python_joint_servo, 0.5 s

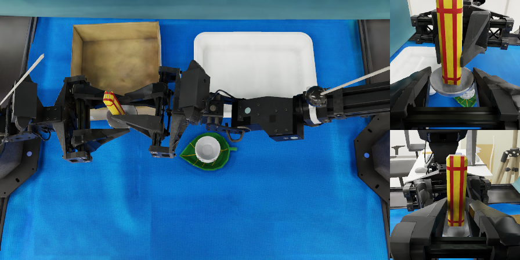R joints -3 18 17 0 -33 1, 31 135 239, 6 100 -1, 100 -6 -1, 20. L joints 6 -24 75 0 -51 0, 32 138 211, 11 -99 0, -99 -11 0, 53. Camera -167 5 798, 28 0 -96, 2 -100 0
right.servo_j([-0.053, 0.306, 0.295, -0.003, -0.577, 0.014])
right.gripper.move(0.020)
left.servo_j([0.098, -0.424, 1.310, -0.005, -0.892, 0.003])
left.gripper.move(0.053)

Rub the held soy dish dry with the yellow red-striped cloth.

right.servo_j([-0.052, 0.311, 0.315, -0.001, -0.584, 0.013])
right.gripper.move(0.000)
left.gripper.move(0.013)
